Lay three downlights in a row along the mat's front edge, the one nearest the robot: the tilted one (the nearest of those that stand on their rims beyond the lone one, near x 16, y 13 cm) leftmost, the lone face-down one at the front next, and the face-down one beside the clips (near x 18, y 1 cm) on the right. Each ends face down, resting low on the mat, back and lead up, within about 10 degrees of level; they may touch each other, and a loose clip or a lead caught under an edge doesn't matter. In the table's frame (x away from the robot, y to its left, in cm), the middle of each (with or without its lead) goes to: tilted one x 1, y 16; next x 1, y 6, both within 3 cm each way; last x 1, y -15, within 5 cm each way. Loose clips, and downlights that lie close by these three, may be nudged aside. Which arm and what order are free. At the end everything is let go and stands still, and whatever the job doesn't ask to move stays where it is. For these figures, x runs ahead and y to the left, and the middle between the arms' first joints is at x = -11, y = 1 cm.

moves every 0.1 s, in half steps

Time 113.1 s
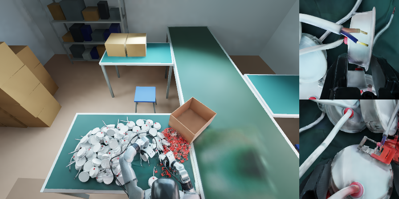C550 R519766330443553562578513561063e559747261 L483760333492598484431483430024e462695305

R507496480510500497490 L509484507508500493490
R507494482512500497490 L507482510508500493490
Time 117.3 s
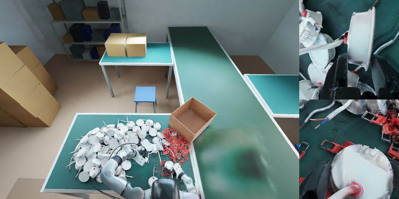C550 R529762313444545570578502562063e566741238 L481755326546587516443543430024e440692285

R517498481 L511508461522500474490
R519498481 L509510461522500476490
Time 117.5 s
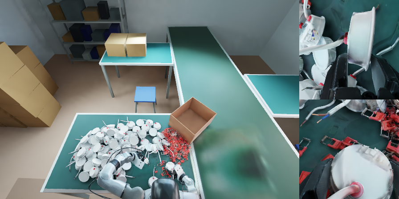C550 R531762312444545570578502562063e566740236 L482755324553582523448552433024e437693281

R519498479 L509510461523498478490
R521498479 L508510463521496481490
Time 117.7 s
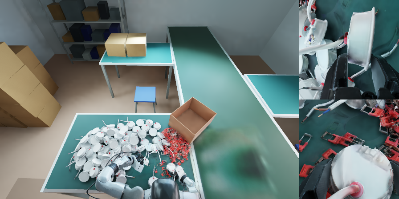C550 R532762310444544570578502562063e567738234 L482755321557576530453561436024e436693277

R521500481 L509508461521496483490
R521500481 L509508461519496485490
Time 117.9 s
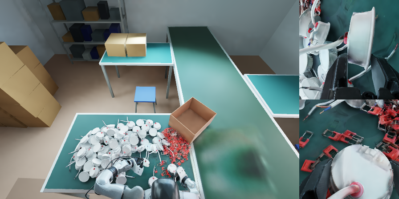C550 R534761308443544570578502562063e567737232 L483756319561571536458567439024e435694274

R521502481 L507508459519496487490
R523506478 L507510459517496489490
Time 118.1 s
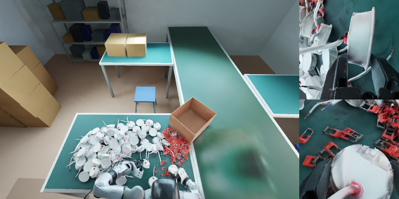C550 R535761306443543570578502562063e567735230 L483756316563566542462572443024e434694271

R523506480500502500490 L505510458517494489490
R523506478 L505510458515494489490
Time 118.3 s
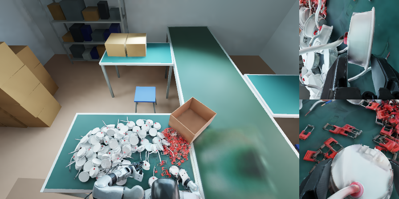C550 R537762305443543570578502562063e567734228 L483757313564561547465577446024e434694270

R523506478 L503508458515494491490
R523506478 L503506460513494491490
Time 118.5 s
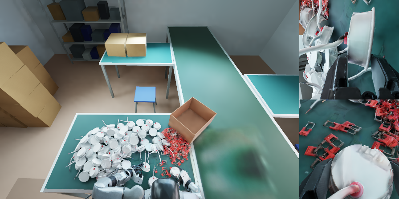C550 R539762303443543571578501562063e567733226 L483757311564557551469580449024e434695268

R525506478 L501506458514494493490
R525506478 L501506456512494493490
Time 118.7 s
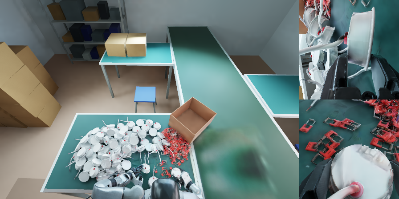C550 R540762301443543571578501562063e567731225 L482757308564554555471583453024e434695268

R525506478500502498490 L501504456512494493490
R525508478 L501504456512494493490
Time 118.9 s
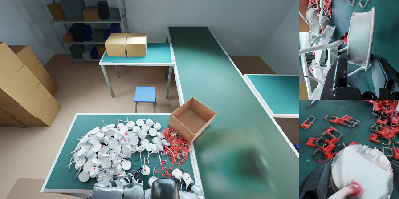C550 R542762300444542571579501562063e567730223 L482758305563550559474586456024e433696268

R524510476 L499504456510494493490
R524510476 L497504456508494495490
